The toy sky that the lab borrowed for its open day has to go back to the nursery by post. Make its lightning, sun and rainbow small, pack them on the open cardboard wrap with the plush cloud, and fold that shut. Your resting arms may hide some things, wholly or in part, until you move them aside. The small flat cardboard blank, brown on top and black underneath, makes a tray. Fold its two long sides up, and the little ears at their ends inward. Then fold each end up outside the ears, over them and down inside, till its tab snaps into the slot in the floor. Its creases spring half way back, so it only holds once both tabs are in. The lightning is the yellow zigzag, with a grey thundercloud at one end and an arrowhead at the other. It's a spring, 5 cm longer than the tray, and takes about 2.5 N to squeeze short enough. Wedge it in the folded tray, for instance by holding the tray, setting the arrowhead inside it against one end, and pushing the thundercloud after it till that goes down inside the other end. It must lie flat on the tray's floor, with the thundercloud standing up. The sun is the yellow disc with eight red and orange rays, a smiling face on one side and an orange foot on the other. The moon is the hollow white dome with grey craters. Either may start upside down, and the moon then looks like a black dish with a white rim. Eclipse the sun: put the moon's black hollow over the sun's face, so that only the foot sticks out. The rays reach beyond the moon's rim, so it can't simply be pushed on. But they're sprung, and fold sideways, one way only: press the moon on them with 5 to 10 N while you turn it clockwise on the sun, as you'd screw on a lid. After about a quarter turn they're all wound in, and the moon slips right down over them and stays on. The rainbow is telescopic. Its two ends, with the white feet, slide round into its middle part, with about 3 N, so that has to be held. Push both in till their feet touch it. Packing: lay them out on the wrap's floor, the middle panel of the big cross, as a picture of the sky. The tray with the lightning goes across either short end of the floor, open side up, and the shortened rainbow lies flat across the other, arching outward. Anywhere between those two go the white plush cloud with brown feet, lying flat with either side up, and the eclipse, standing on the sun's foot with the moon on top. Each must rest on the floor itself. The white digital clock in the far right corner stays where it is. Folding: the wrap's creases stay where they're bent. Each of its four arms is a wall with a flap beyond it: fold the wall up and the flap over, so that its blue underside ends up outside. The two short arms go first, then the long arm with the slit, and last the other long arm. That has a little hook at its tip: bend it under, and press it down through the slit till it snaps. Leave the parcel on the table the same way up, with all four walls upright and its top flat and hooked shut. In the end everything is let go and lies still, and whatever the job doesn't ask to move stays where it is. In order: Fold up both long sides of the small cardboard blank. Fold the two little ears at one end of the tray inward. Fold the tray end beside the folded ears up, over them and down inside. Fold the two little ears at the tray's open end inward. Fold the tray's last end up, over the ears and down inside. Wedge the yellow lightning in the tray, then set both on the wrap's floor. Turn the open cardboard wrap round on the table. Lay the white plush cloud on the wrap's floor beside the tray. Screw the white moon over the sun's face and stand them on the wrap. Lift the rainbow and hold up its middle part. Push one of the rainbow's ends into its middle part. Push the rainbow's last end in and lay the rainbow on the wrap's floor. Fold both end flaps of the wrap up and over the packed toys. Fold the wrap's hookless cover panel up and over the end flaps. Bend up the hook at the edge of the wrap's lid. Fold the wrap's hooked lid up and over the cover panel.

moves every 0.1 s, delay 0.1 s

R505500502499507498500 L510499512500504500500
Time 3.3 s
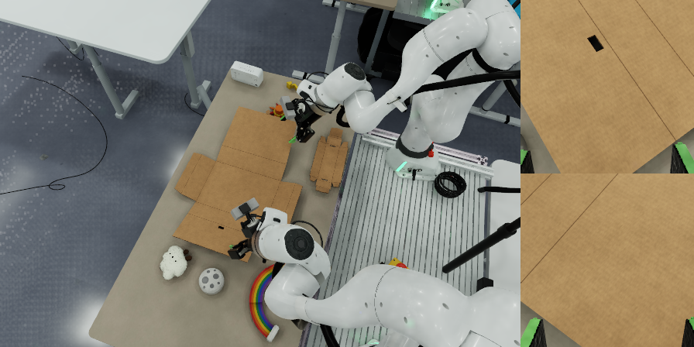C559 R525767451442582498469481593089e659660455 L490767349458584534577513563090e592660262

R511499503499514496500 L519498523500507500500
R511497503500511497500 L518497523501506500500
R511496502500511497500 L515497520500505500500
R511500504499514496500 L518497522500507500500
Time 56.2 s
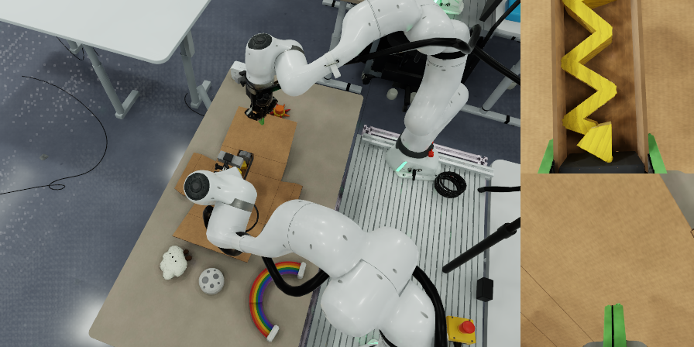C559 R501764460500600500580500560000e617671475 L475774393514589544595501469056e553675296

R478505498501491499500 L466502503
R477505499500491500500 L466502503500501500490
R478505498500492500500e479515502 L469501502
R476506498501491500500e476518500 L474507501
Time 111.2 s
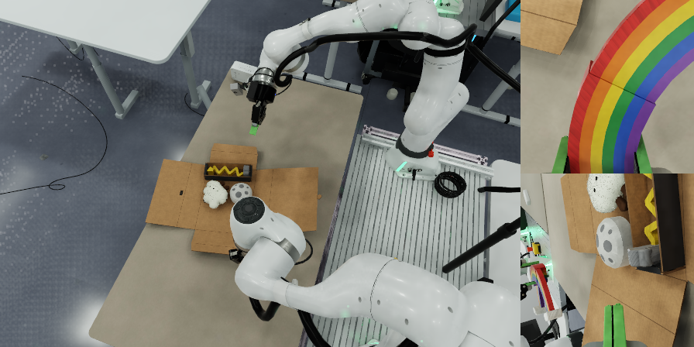C559 R496759443471547417516588544000e618672483 L499766333500600500597500525041e587660265

L498496513500482500490
R495500486 L497496511500483499490
R490500471 L497496511500484499490
R490502474 L498497508499490500490
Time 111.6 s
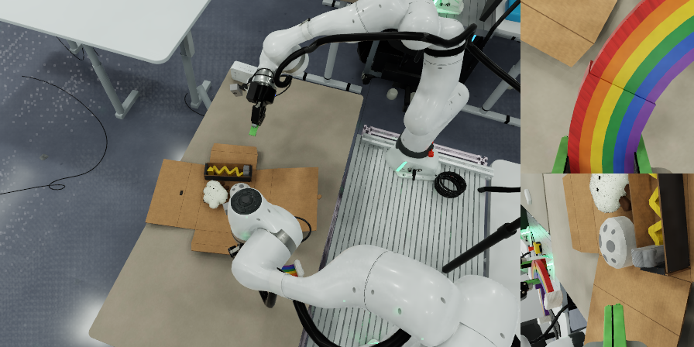C559 R494759438471547416516588544000e617673482 L498765338500600500587500549041e585660267

R489502477 L499497508499489500490
R489500477 L499497508499485500490
R490501478 L497496507500490500490
R490502475 L498497508500489500490
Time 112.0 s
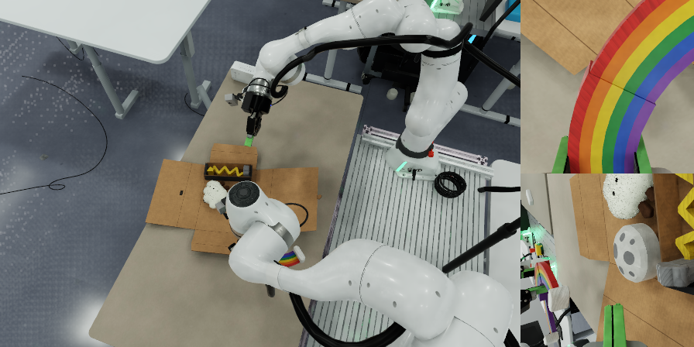C559 R491760427471547417516588545000e614674480 L497764342500600500578500562041e583660269

R489500475 L498497509500484500490
R490501479 L499497509500490500490
R489502476 L499498509499490499490
R488500475 L498497509500485499490
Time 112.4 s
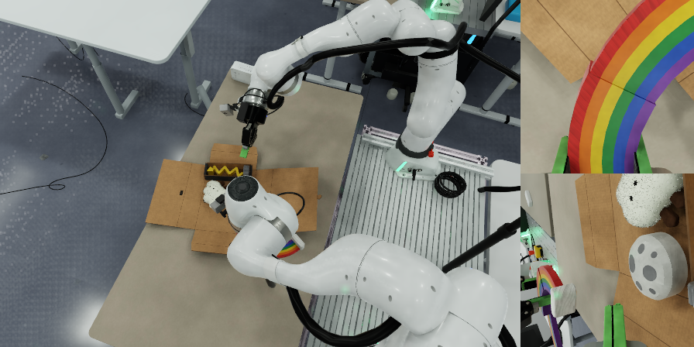C559 R487760418471547417516588545000e610675478 L496764345500600500565500576041e582660271

R490501478 L498496508500489500490
R490503478 L499497508500490500490
R491501481 L499497507499488500490
R490500477 L498497508499489500490
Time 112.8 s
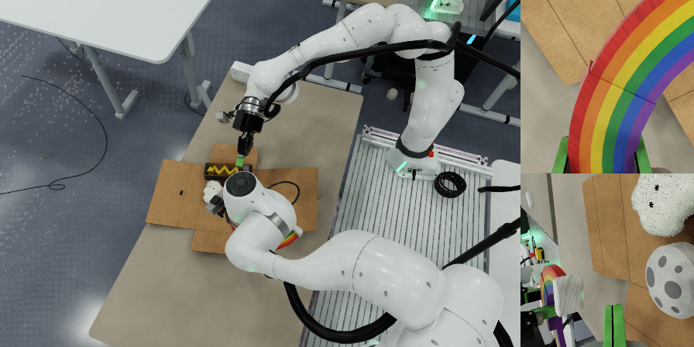C559 R484759409471547416516588544000e607677477 L495763349500600500551500586041e580661272

R494502486 L499498504499494500490
R495501492501500501500 L499497502500495500490
R495500493 L499497503500494500490
R495501488 L499497504500495500490
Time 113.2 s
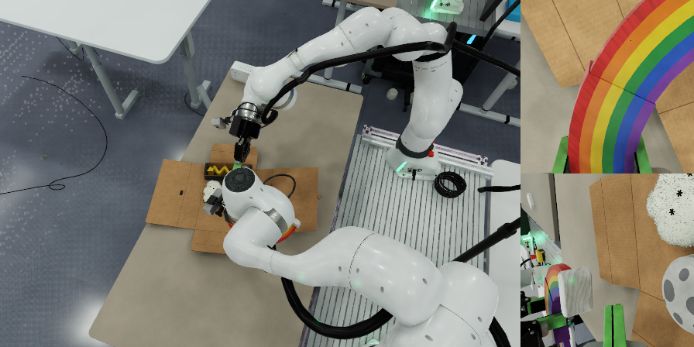C559 R482759403471547417515588545000e605679476 L495762351500600500542500591041e579661274

R495502489 L500498504499496500490
R495501493 L500498502500496500490
R496501494 L500498502500496500490
R496502493 L500498502500496500490
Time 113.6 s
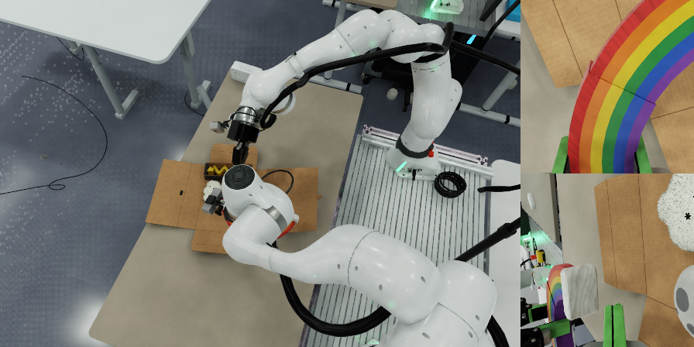C559 R480759400471547417515588545000e603680475 L494762352500600500537500593041e579661274

R496502492 L499498503500497500490
R496501494 L499498503500498500490
R497501498
R499501500
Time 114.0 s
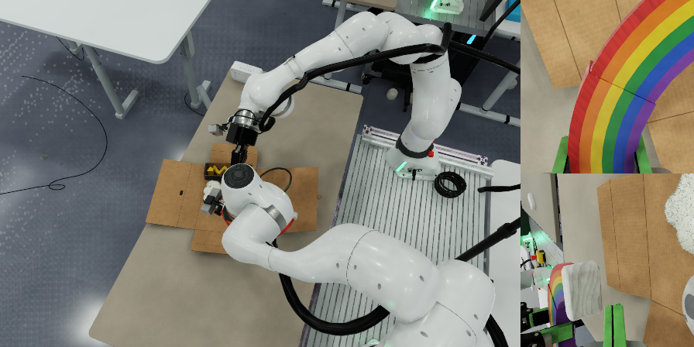C559 R480759397471547417515588545000e602680474 L494762353500600500534500594041e578661275

R499502501 L501498500
L501498500
hold
hold
hold
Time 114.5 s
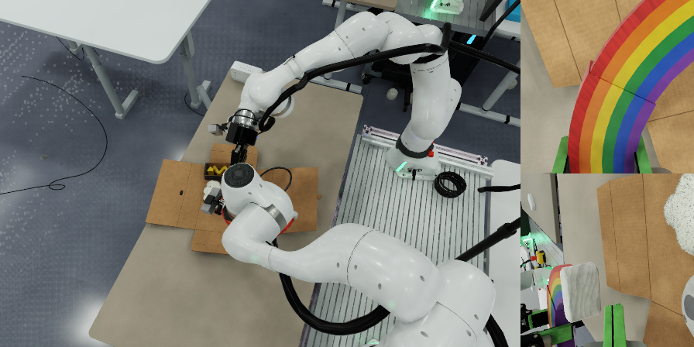C559 R480760398471547417515588545000e602680474 L494762353500600500534500594041e578661275

hold
hold
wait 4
R495500486
R490501473
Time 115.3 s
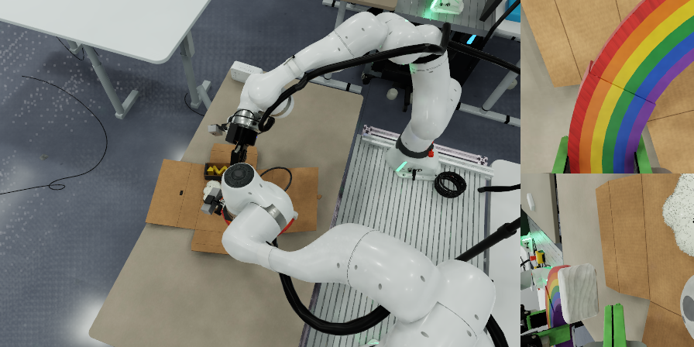C559 R479760396471547417515588545000e601682473 L494762353500600500534500594041e578661274

R488501467
R489501473
R492499479
R493499475
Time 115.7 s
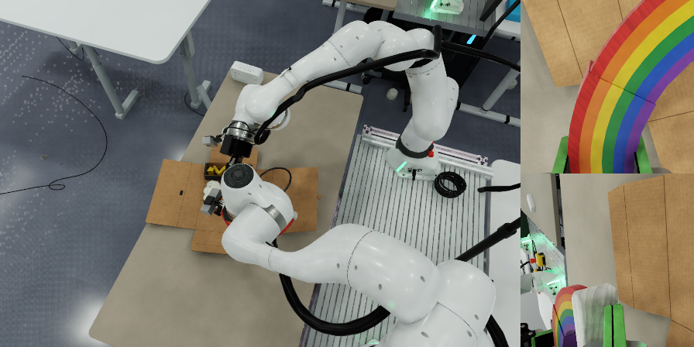C559 R475760384471547417515588545000e596685469 L494762352500600500534500594041e578661274

R496500471 L501501502
R499499472
R503499474
R505499474
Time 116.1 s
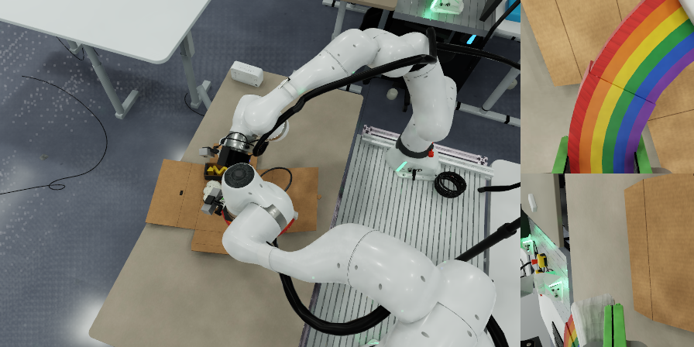C559 R474761373471548417515588545000e594687465 L494762353500600500534500594041e578661274

R507499476
R508499479
R508499484
R509499486
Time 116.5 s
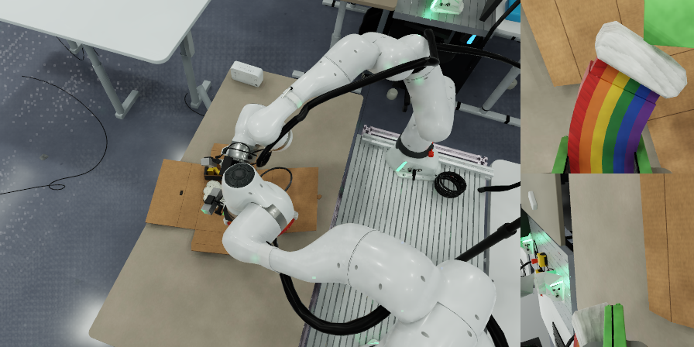C559 R477761365471548417515588545000e593687462 L494762353500600500534500594041e578661274

R506499492
R505498495
R506498509 L499499501
R508498522 L499499501
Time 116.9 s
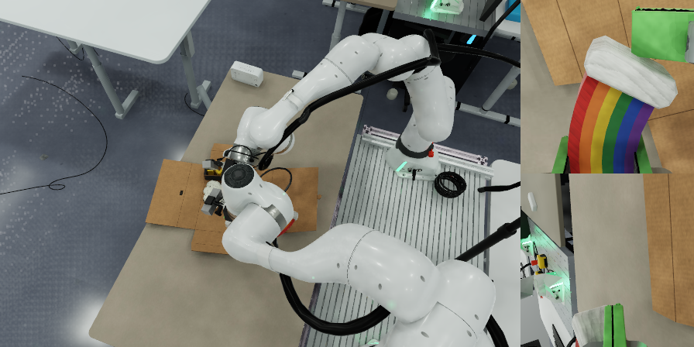C559 R477761364470548418515588545000e595686463 L495762353501600500534500594041e578661274

R522498522
R533498513 L500500498
R540499503 L500500498
R538499504
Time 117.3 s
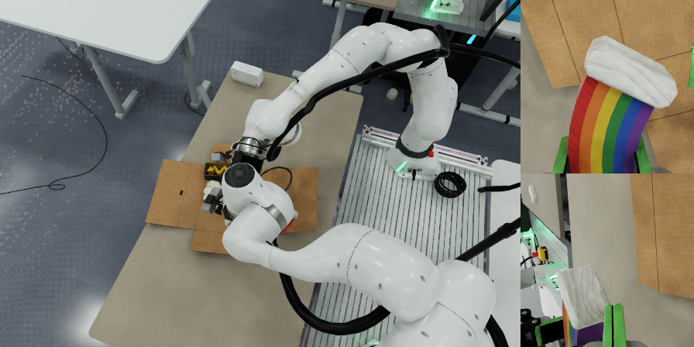C559 R488761370471548417515588545000e601680466 L494762353500600500534500594041e578661274

R536498507
R537499507
R524499504
R524499504
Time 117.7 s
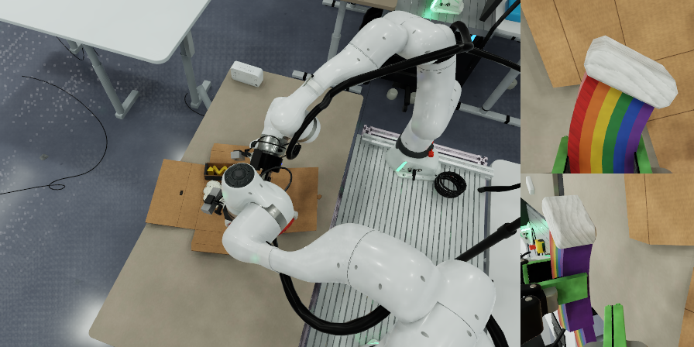C559 R502760373471548417515588545000e612672465 L494762353500600500534500594041e578661274

R529500504
R539501508
R525498505
R523498503
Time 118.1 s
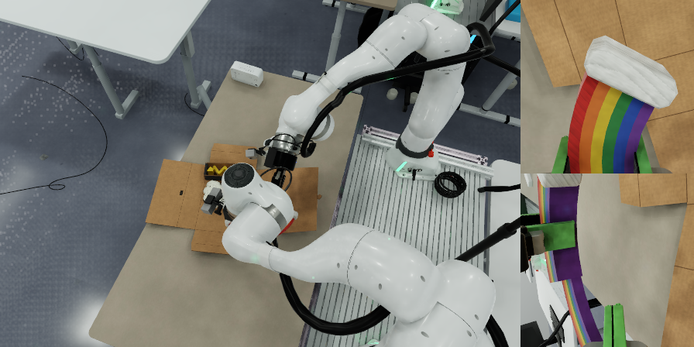C559 R513760374471548417515588546000e623666461 L494762353500600500534500594041e578661274

R528500504
R539502508
R525499504
R523499499
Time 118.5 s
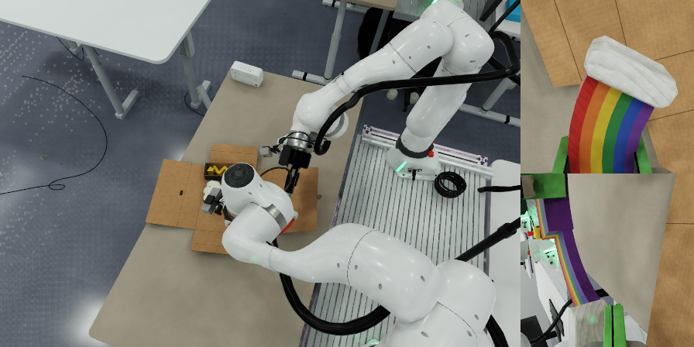C559 R525760375471548417515588546000e636662450 L494762353500600500534500594041e578661274

R527501499
R525502502
R507500487
R491499474e477499521
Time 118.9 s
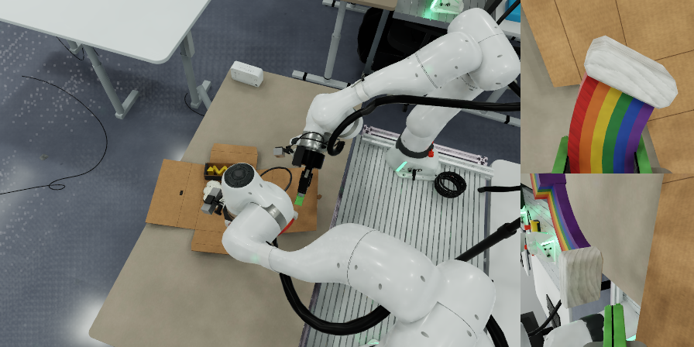C559 R533759373471548417514588546000e644662442 L494762353500600500534500594041e578661274

R485502472
R487503475
R486500475
R484500475 L502500502
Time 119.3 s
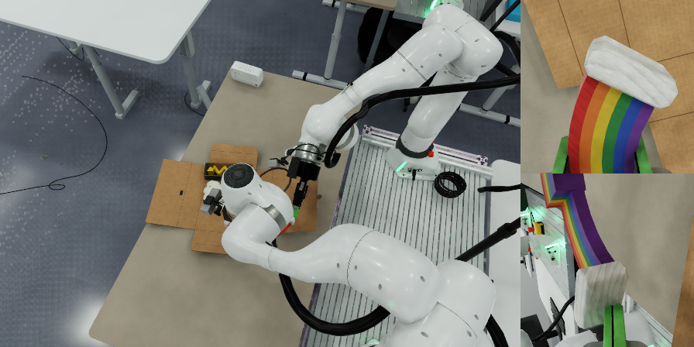C559 R527760362471548417515588545000e631664452 L494762352500600500534500594041e578661274

R480501478
R477501481
R477501485
R478501488
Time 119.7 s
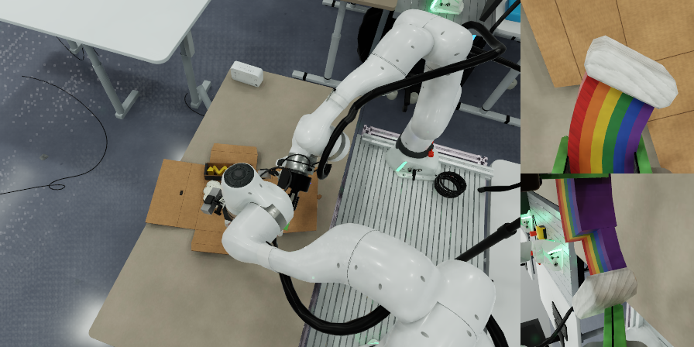C559 R518760353471547417515588545000e617669458 L494762353500600500534500594041e578661274

R482500492
R484500494
R491500497
R496500499
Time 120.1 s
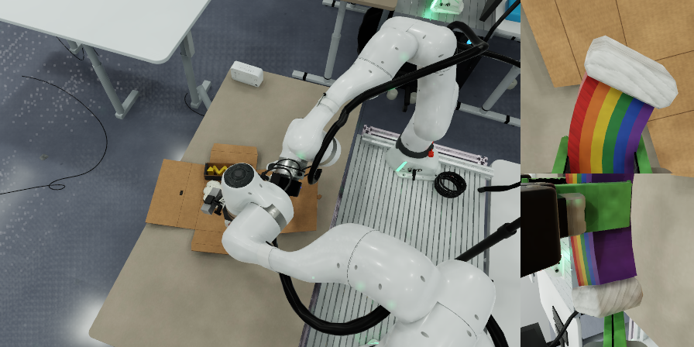C559 R512760350471547417515588545000e611672459 L494762353500600500534500594041e578661274

R506499508 L502501501
R513499516 L502500501
R515491525
R513483526 L497499497
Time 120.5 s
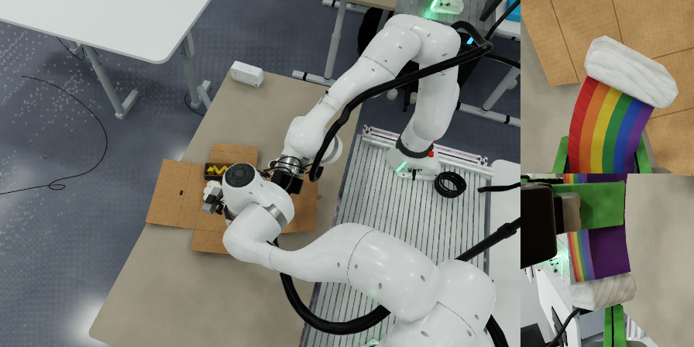C559 R516759356471547417515588545000e617669458 L495762354501600500534500594041e578661275

R507475527 L497499497
R507474528 L497499497
R505485517 L498500498
R504497505
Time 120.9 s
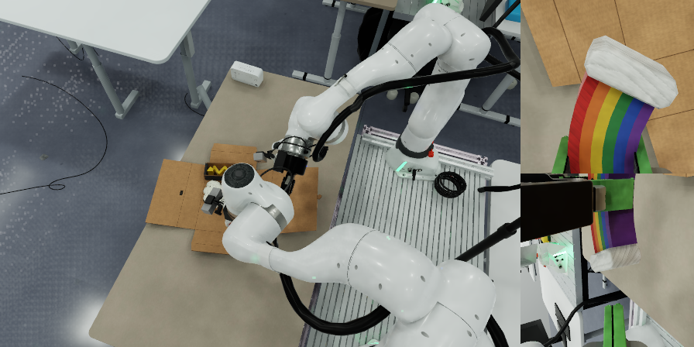C559 R517749366470547417514588545000e630663454 L494762353500600500534500594041e578661274

R501504498
R499502501
hold
hold
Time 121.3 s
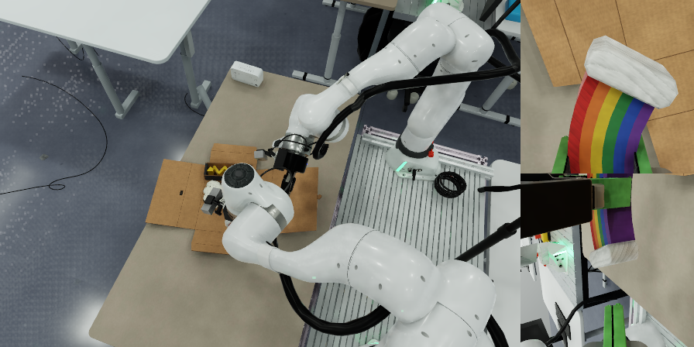C559 R517750366471547417515588545000e631663453 L494762353500600500534500594041e578661274

hold
hold
hold
hold
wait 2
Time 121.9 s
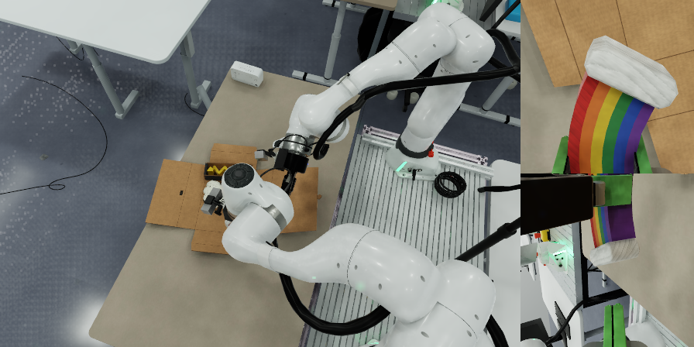C559 R518750366471547417515588545000e633663452 L494762353500600500534500594041e578661274

hold
R502498515
R504496529
R506494538
R505496521
R504497520
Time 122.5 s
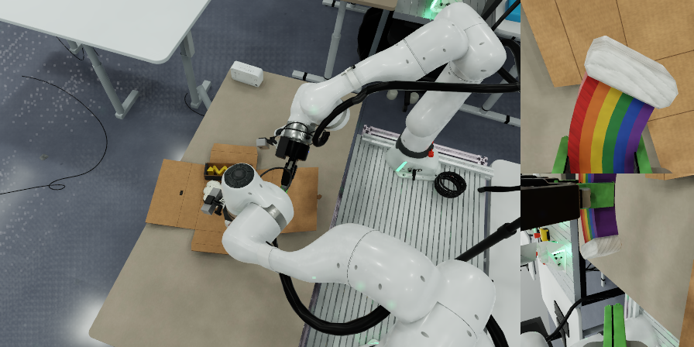C559 R519748377471547417515588545000e640662446 L494762353500600500534500594041e578661274

R503497527
R505495538
R504497523
R502500521 L491503507500497500490
